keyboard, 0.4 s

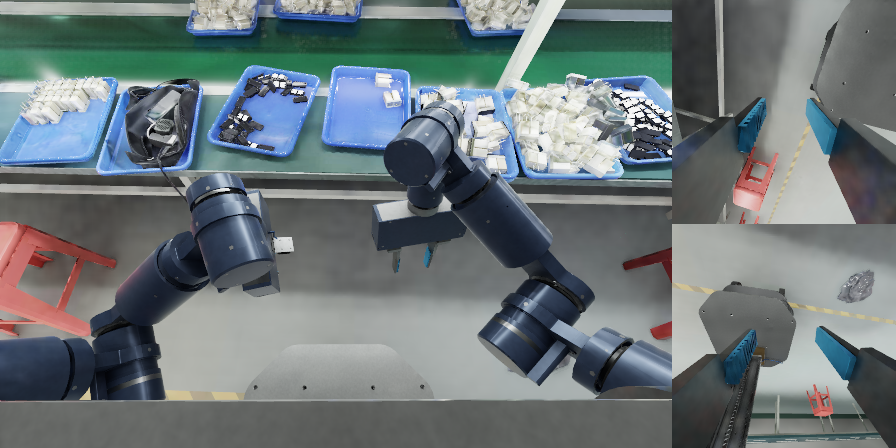R 148 606 239, 4 96 -26, 99 0 17, 59. L -132 600 241, 1 99 14, 20 14 -97, 38. Base. Head 0 62. Camera 695, -1 88 48, 100 1 0

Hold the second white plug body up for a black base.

R> x1 L> x2 B 20 -1 0.0
